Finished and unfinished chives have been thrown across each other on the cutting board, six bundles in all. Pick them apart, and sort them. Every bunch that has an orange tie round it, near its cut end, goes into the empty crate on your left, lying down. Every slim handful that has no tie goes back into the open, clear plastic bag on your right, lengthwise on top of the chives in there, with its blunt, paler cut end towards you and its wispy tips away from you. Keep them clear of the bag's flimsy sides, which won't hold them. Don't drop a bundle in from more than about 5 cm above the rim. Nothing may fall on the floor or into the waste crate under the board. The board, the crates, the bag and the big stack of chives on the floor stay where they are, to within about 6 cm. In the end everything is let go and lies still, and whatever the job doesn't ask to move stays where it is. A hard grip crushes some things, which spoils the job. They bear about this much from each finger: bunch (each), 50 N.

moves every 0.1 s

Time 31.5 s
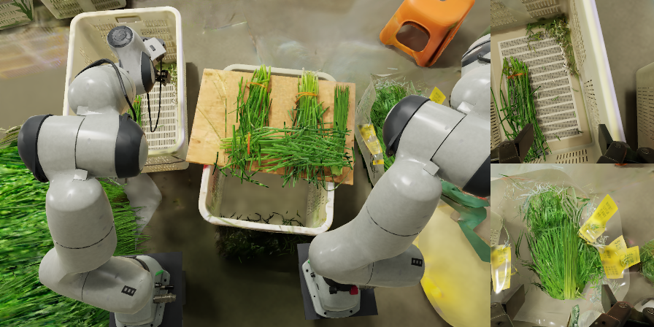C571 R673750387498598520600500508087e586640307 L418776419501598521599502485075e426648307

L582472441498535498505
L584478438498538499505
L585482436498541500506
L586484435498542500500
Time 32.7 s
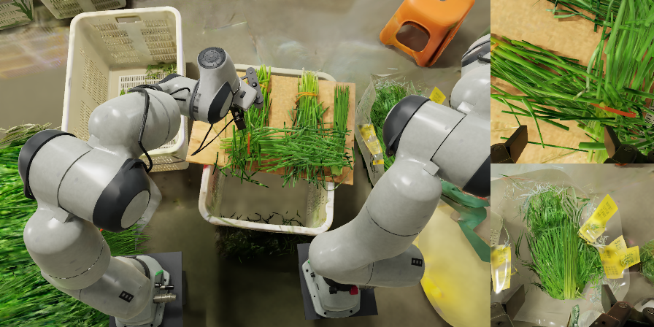C571 R673750387498598520600500508087e586640307 L497764379517598504520500402086e435636288

L578491449500535501500
L575496454500529500500
L564504463499520500500
L555511470499514500500
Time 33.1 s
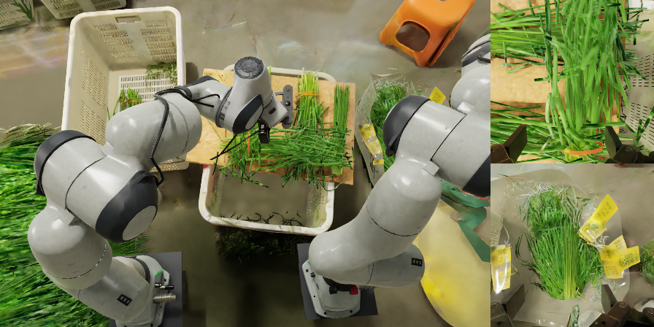C571 R673750387498598520600500508087e586640307 L519761367518598500494501400087e440637287

L540514479499508500500
L529514486499505500500
L519510491
L513506494
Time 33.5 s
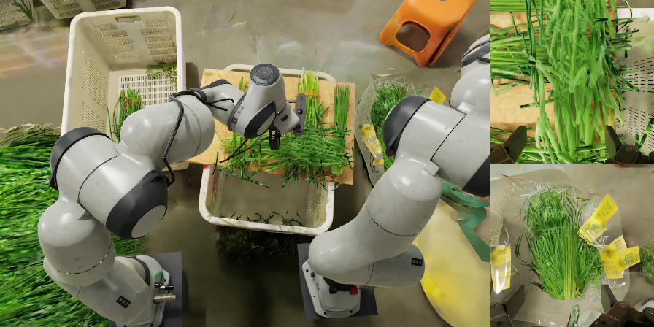C571 R673750387498598520600500508087e586640307 L526764364517599498489500401087e443639289

L509503495
L508501495
L508501494
L507502494
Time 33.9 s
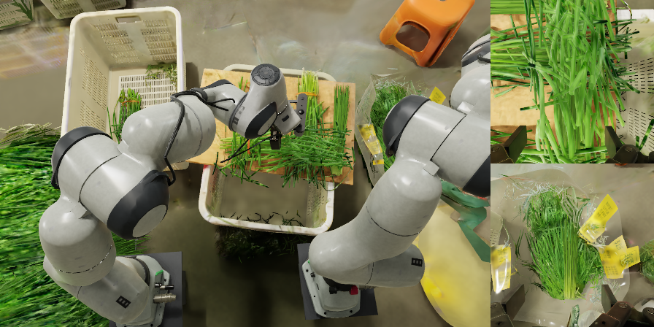C571 R673750387498598520600500508087e586640307 L527764363517598498488500401087e444640289

L506502496
L504502498
L502501500
hold
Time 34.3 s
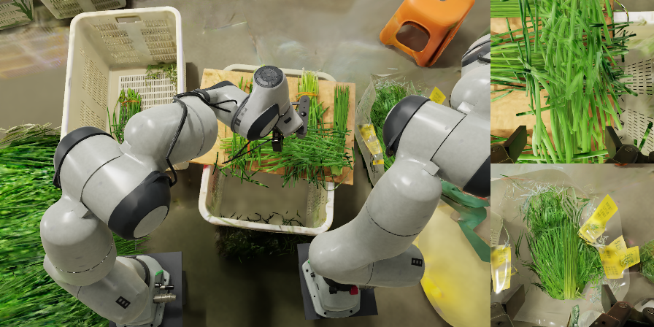C571 R673749387498598520600500508087e586640307 L528765362517598498488500401087e444640289

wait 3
L500504501
L500508501
L502519500500498500500
L503529500
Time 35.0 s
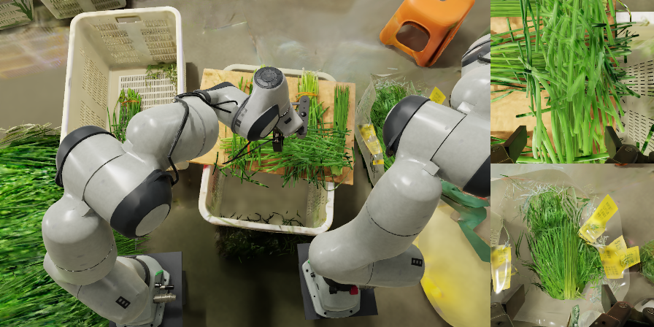C571 R673749387498598520600500508087e586640307 L529767363518598498489500401087e445641290

L504539499500497500500
L505545499500497501500
L505543499500497501500
L505539500
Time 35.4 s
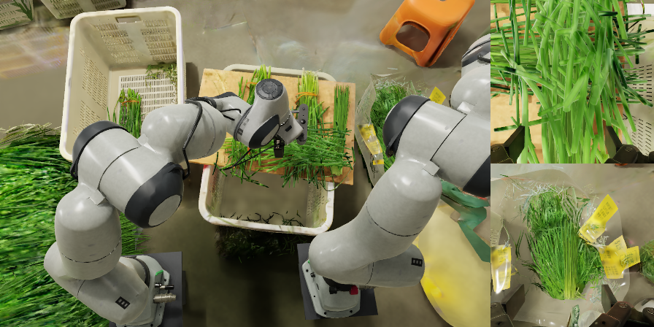C571 R673749387498598520600500508087e586640307 L530780362518598498492499400087e448646295

L504530502501498500500
L503523503
L501515503501498501500
L500509503
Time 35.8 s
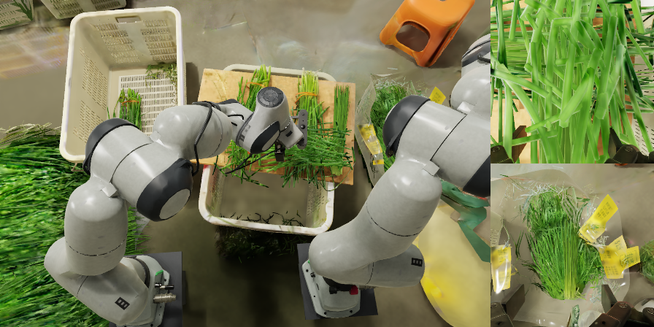C571 R673749387498598520600500508087e586640307 L531787362518598498494499400087e451650298

L500503503
L500500503
L499499502
L498500502
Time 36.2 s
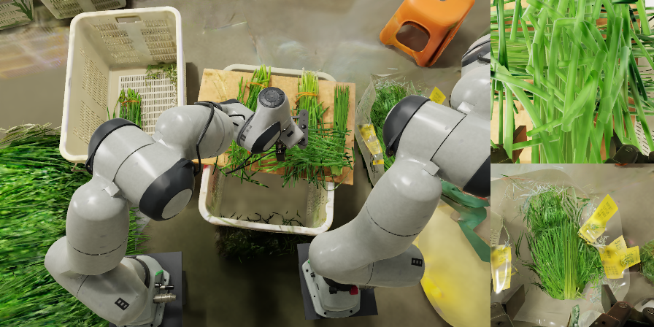C571 R673750387498598520600500508087e586640307 L532788362518598499494500400087e452651298

L497500501
L498500500
hold
hold
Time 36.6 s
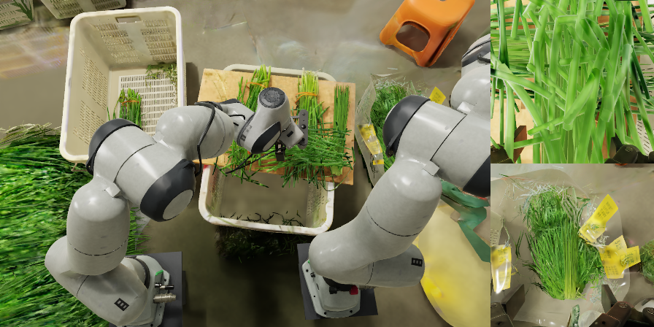C571 R673750387498598520600500508087e586640307 L531788363517599499494500400087e452651298

hold
L499499500500500500460
L499499500500500500460
L499499500500500500460
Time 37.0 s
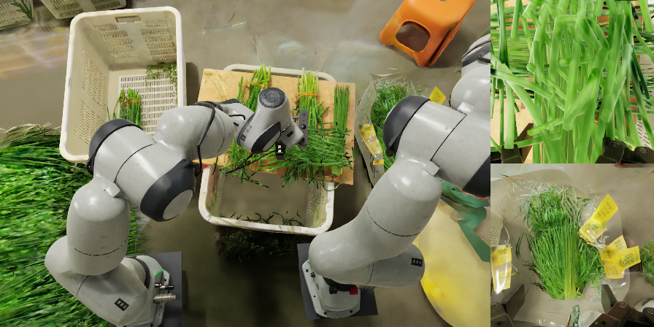C571 R673750387498598520600500508087e586640307 L531788363517599499494500400072e452651298

L499499499500500500460
L499499502500500499460
L499499502500500499460
L499495502500500499460
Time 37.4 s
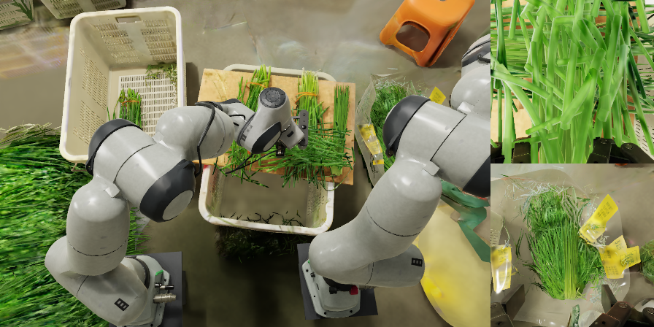C571 R673750387498598520600500508087e586640307 L531788362517599499494500400054e452650298

L498491502500500499460
L496478502
L493466502
L483452506501497499490
L473442507500495499490
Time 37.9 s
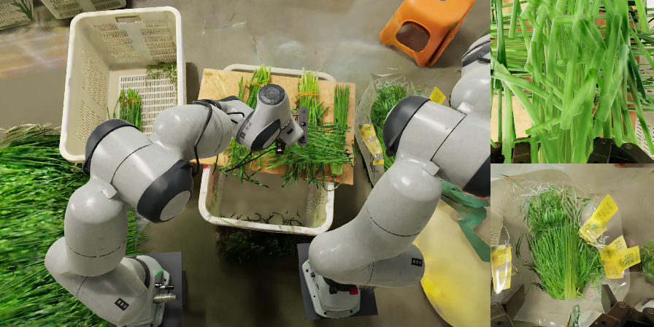C571 R673750387498598520600500508087e586640307 L530784365517599500495501400054e450649297

L455443511500489500490
L440449513499484500490
L424463517499478499490
L414475520499474498490
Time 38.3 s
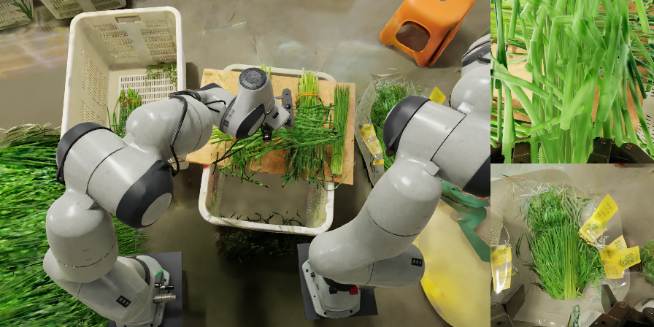C571 R673750387498598520600500508087e586640307 L515773373516599504511502401054e443642293

L410483523499471498490
L411487526500470498490
L415487527500470497490
L418486527501470497490
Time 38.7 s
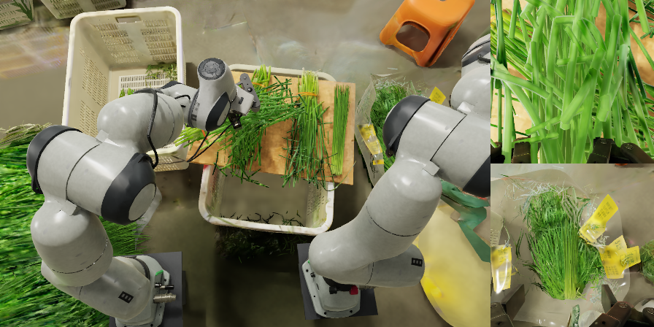C571 R673750387498598520600500508087e586640307 L486774383513599508540502408054e435638292

L420485528501470496490
L421484528502470496490
L421484528502470496490
L421485529502470497490
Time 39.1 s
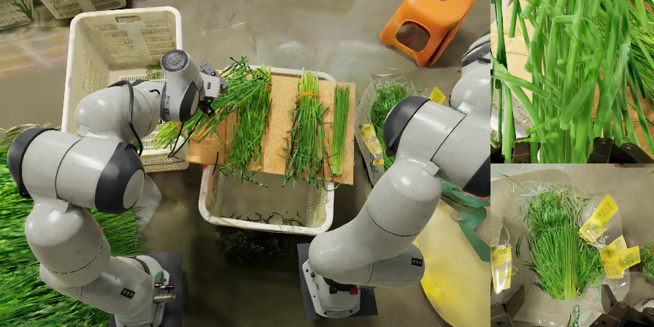C571 R673750387498598520600500508087e586640307 L459774394510599513565504424054e429638293

L422485530502470497490
L423486531502470497490
L425487535502470497490
L426488539502470496490
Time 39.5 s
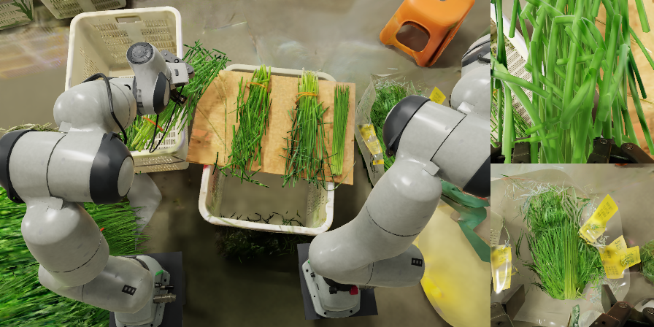C571 R673750387498598520600500508087e586640307 L433772401505598517585505448054e424638295

L428493542502471497490
L429499543501472497490
L434509541501474497490
L440517540500475497490
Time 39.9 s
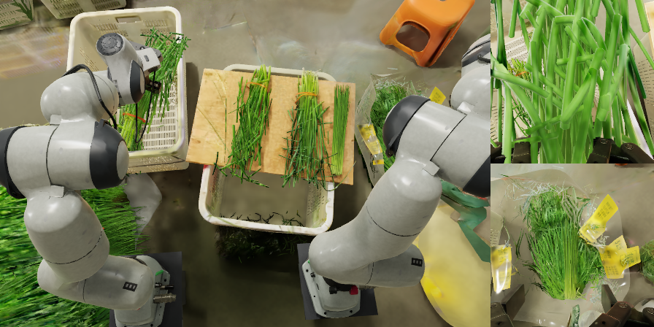C571 R673750387498598520600500508087e586640307 L408773411499598520596506474054e420642301

L448528536500478497490
L454535534500480497490
L462545530501483497490
L466552528501485498490
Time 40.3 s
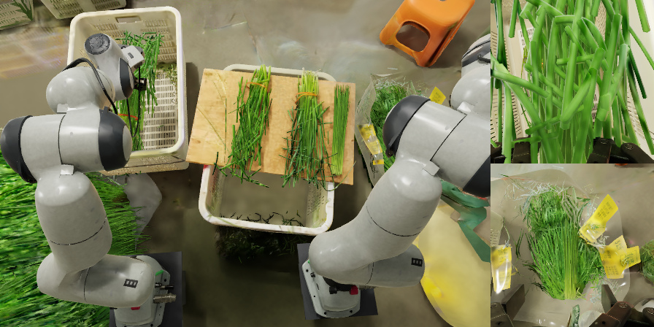C571 R673750387498598520600500508087e586640307 L393784417495598519600506493054e418652311

L473562525502488498490
L479570523502490498490
L486578520503492497490
L491584517503494497490
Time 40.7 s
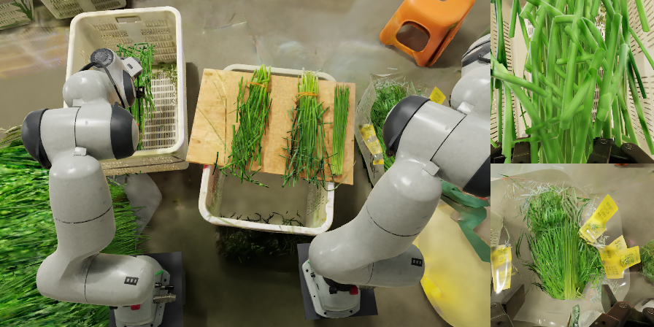C571 R673750387498598520600500508087e586640307 L385806419493598518600507501054e415667321

L493588516503495497490
L493589515503495497490
L493587516503495497490
L493584517503495497490
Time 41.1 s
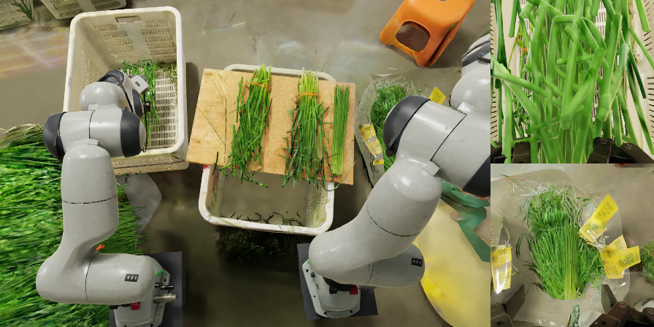C571 R673750387498598520600500508087e586640307 L383834418492598517600507504054e412688329

L493577517504495497490
L493572518504495497490
L494563518504495497490
L494556518504495497490
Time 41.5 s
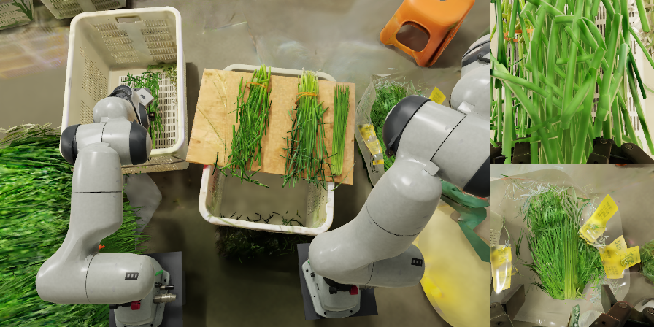C571 R673750387498598520600500508087e586640307 L381857418491598517600508506054e410709331

L495547518504496498490
L495541517503496498490
L496532515503497498490
L495526513502497498490
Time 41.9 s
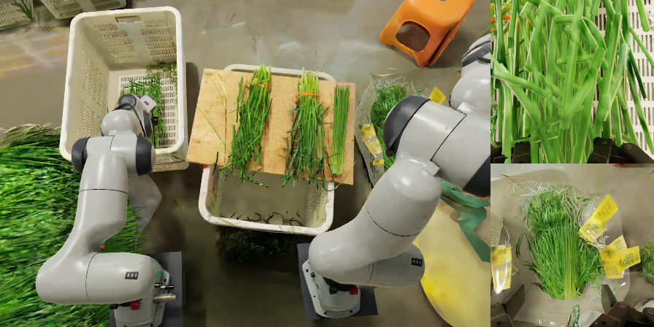C571 R673750387498598520600500508087e586640307 L381870420491598519599507508054e409725329

L494517512502497498490
L494511511501497498490
L494504510501498498521
L495499509501498498521
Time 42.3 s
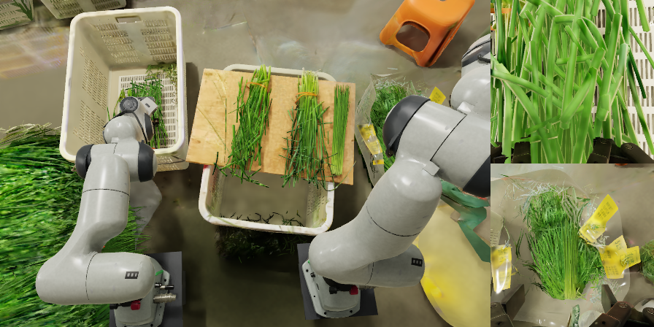C571 R673750387498598520600500508087e586640307 L380875421491598520599507509054e408731327

L495496508500498498521
L496496506500498498515
L496498502
L497501498499498498500
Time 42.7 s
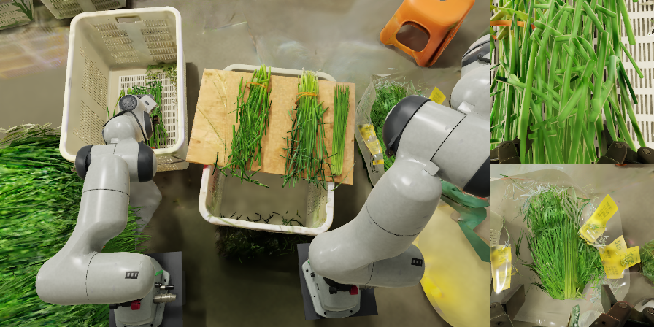C571 R673750387498598520600500508087e586640307 L380874423491597521599507509075e408732327

L497502497499498498500
L499502498
L501502499
L503501500
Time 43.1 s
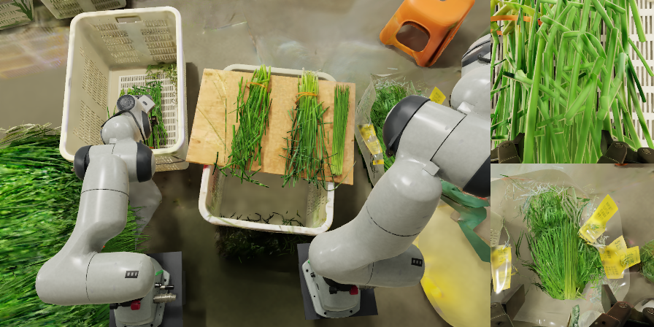C571 R673750387498598520600500508087e586640307 L378874423492598520599506511075e407732327

L504501501
L503501501
hold
hold
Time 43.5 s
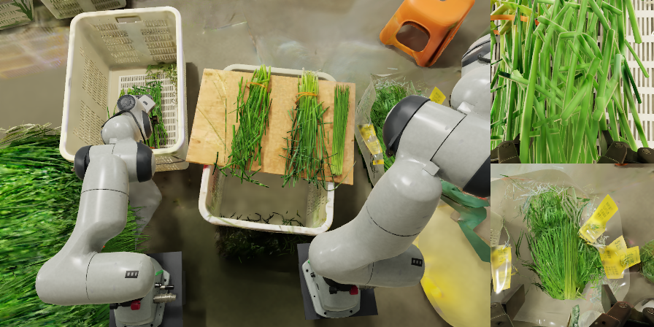C571 R673750387498598520600500508087e586640307 L379874423493598520599505511075e407732327

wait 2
R493502500 L500498500
R486503500499501500500 L500494500
R465507500497502500500 L501484499
R446509500496504500500 L502474498
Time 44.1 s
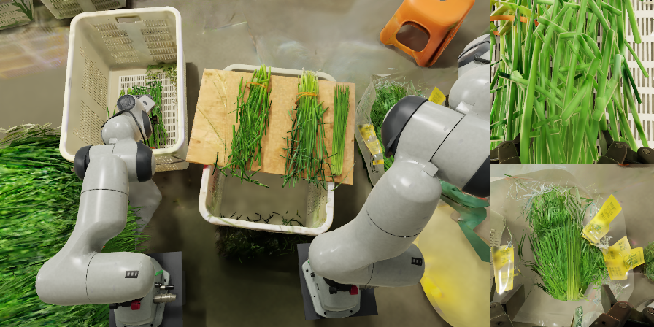C571 R668751388498598519600501507087e584639306 L379874423493598521599505511075e407731327

R426512499494507500500 L505456497
R413513495492508499500 L509442492
R407513492491509499500 L515424487
R406513491491509500500 L521410481497500499500
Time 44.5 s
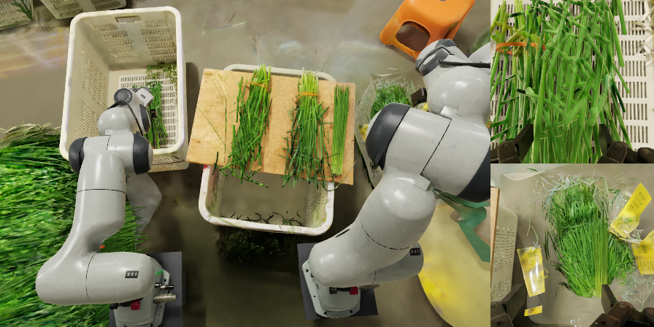C571 R647756389499599513600501502087e577635301 L380864427493597523599505511075e408723330

R409515490492508500500 L527400476496500499500
R413516490493508500500 L530395471496501499500
R417519491494508499500 L531394467496501499500
R419521492494508499500 L531396464496500499500
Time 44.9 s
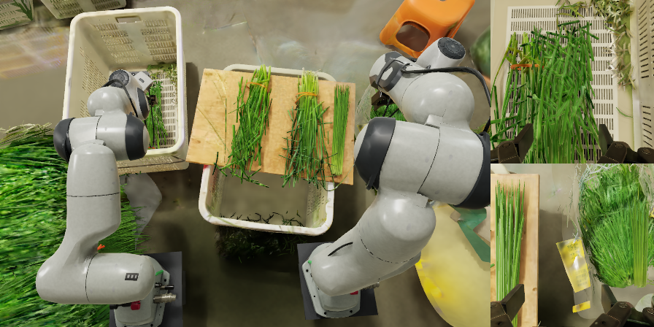C571 R614763387498600505600502494087e570631295 L388834429495597524599503510075e412694330

R424522494495507499500 L529398461495500499500
R429523495495506498500 L527400461495499499500
R444520496496504498500 L527404461496499500500
R456518497497504497500 L529408461496499500500
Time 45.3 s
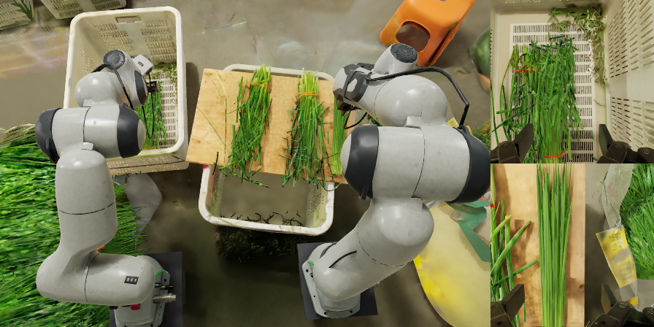C571 R590771385497600501599503490087e565631294 L397807427498597523600501508075e417670323

R474513499498503497500 L535417460496500500500
R486510500499503497500e497502505 L539424459496500500500
R497507501499503497500e500502505 L544434457497502501500
R505504501499503497500 L548442456497503502500
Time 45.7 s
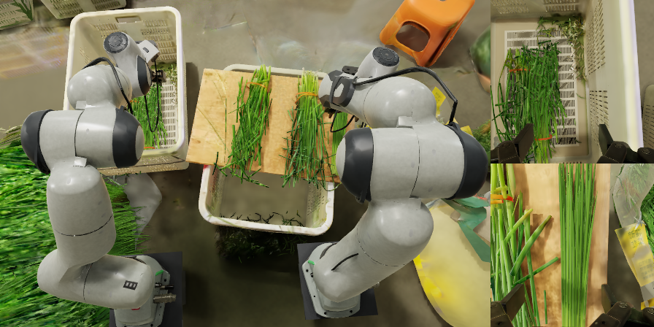C571 R581773384497600501599503489087e563631295 L410785424500597523600498505075e423655313

R510502501498503497500 L554452453497504502500
R512501501498503497500 L558459452497505502500
R511501501498502497500 L564467451497506502506
R510501501498502497500 L567474450497507503506
